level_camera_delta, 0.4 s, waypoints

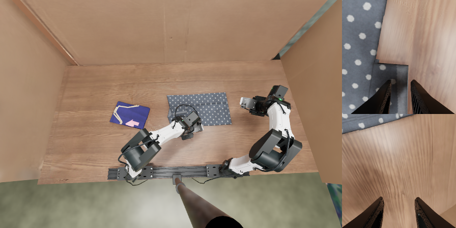R 467 810 334, 7 92 39, 19 -40 90, 39. L 93 901 199, 26 96 8, 25 1 -97, 26. Camera 930, -1 94 33, 100 1 0

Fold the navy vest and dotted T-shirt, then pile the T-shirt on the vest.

R500500500500500500501 L489510492497499504499
